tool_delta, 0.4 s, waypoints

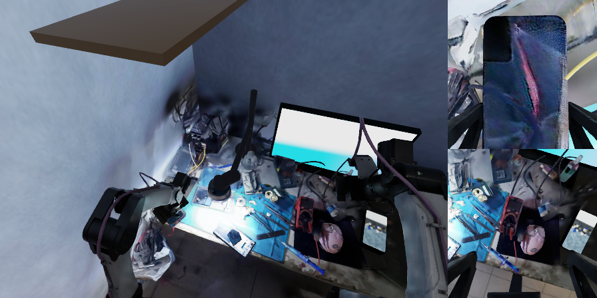R 379 562 359, 1 88 47, 100 1 -3, 90. L -237 847 450, -30 92 26, 68 2 73, 80. Camera 879, -1 72 69, 100 1 0

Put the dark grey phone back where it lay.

R500500500 L512500507506506485480
